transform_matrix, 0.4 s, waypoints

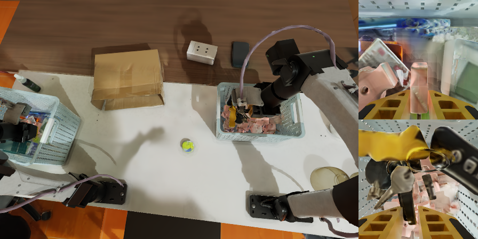R 292 -189 139, -4 26 -97, 99 12 -1, 13. L 198 598 41, 32 -4 -95, -8 -100 1, 15. Camera 53 0 719, 31 6 -95, 8 -100 -4
right matrix: -0.111 0.993 -0.043 0.292 0.959 0.119 0.256 -0.189 0.259 -0.012 -0.966 0.139; gripper: 0.013
left matrix: 0.942 -0.085 0.324 0.198 -0.075 -0.996 -0.041 0.598 0.326 0.014 -0.945 0.041; gripper: 0.015

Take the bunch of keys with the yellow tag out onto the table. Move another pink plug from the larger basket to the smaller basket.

right matrix: 0.133 0.990 0.051 0.282 0.951 -0.142 0.275 -0.170 0.279 0.012 -0.960 0.220; gripper: 0.000
left matrix: 0.942 -0.085 0.324 0.198 -0.075 -0.996 -0.041 0.598 0.326 0.014 -0.945 0.042; gripper: 0.000
